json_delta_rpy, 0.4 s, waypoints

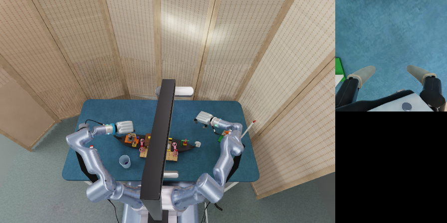R 513 -280 138, 0 0 -100, 59 81 0, 50, tips 3 64 133, 5 135 140, -7 87 84, -25 86 81, -44 91 80. L 428 233 163, 20 2 -98, 24 -97 3, 19, tips -1 72 135, 1 116 142, 11 83 87, 29 83 82, 48 89 80. Camera -164 -31 1333, 55 0 -83, 2 -100 2

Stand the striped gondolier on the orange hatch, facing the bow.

{"right": {"position": {"x": -0.1, "y": -0.2, "z": 0.1}, "grip": 0.56, "thumb": {"thumb_x": 0.0, "thumb_y": 0.5, "thumb_z": -0.1}, "index": {"index_x": 0.0, "index_y": -0.6, "index_z": -0.1}}, "left": {"position": {"x": 0.3, "y": 0.7, "z": -1.1}, "rotation": {"roll": 0.0, "pitch": -0.1, "yaw": -0.1}, "grip": 0.45, "thumb": {"thumb_x": 0.0, "thumb_y": -8.4, "thumb_z": 2.1}, "index": {"index_x": -0.3, "index_y": 8.7, "index_z": 2.6}}}
